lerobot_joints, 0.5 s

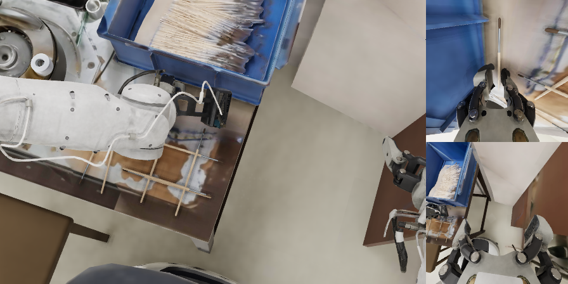R joints -67 -41 80 -135 -49 32 76, 452 -238 284, 79 13 -60, 16 -99 -2, 120. L joints 2 -59 30 -90 44 3 -50, 483 180 14, 47 6 -88, -87 -11 -47, 14. Camera 196 -7 996, 22 8 -97, 32 -95 0
{"right_j1.pos": -67.0, "right_j2.pos": -40.7, "right_j3.pos": 79.6, "right_j4.pos": -135.1, "right_j5.pos": -48.6, "right_j6.pos": 31.9, "right_j7.pos": 76.2, "right_grip.pos": 100, "left_j1.pos": 2.2, "left_j2.pos": -59.3, "left_j3.pos": 30.1, "left_j4.pos": -89.9, "left_j5.pos": 43.9, "left_j6.pos": 3.1, "left_j7.pos": -49.8, "left_grip.pos": 12}

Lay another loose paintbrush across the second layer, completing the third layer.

{"right_j1.pos": -67.0, "right_j2.pos": -40.7, "right_j3.pos": 79.6, "right_j4.pos": -135.1, "right_j5.pos": -48.6, "right_j6.pos": 31.9, "right_j7.pos": 76.2, "right_grip.pos": 100, "left_j1.pos": 2.7, "left_j2.pos": -59.6, "left_j3.pos": 30.3, "left_j4.pos": -89.2, "left_j5.pos": 44.3, "left_j6.pos": 3.3, "left_j7.pos": -49.4, "left_grip.pos": 0}
